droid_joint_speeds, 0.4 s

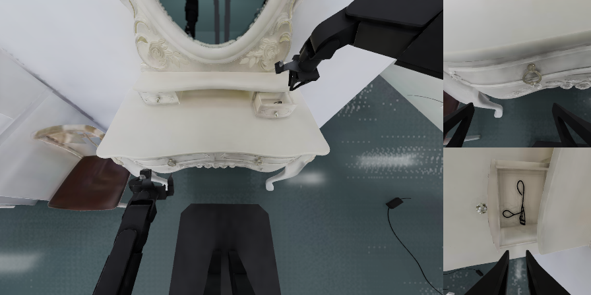R joints -88 37 95 -64 -52 60 53, 678 -256 156, 23 -1 -97, 97 6 23, 21. L joints -35 -8 6 116 1 3 -23, 363 285 -40, 84 13 -52, 5 -99 -16, 99. Torso joints 100. Base. Camera 216 23 466, 49 0 -87, 1 -100 0

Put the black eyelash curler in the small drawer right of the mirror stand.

[0.00, 0.00, -0.01, -0.02, 0.00, 0.00, 0.01, 0.78, 0.00, 0.00, 0.00, 0.00, 0.00, 0.00, 0.00, 0.01, 0.000, 0.000, 0.000, 0.000]
